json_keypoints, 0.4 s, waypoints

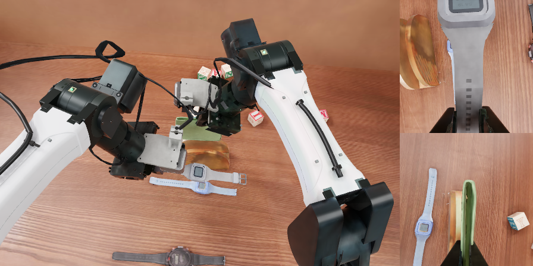R 413 4 210, 6 50 -86, 99 8 12, 5. L 307 78 200, 7 -42 -90, -99 10 -12, 16. Camera 40 -17 805, 50 3 -87, 10 -99 2
{"right": {"points": [405.4, -56.0, 313.2, 400.3, 3.5, 208.4, 425.1, 5.5, 211.3]}, "left": {"points": [298.7, 128.8, 308.0, 289.0, 79.8, 197.3, 324.9, 76.3, 201.7]}}

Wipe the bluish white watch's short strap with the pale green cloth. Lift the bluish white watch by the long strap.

{"right": {"points": [406.0, -55.4, 310.0, 402.1, 4.0, 205.3, 421.9, 5.7, 207.4]}, "left": {"points": [298.0, 128.0, 307.5, 296.6, 78.6, 197.7, 316.4, 76.6, 200.2]}}
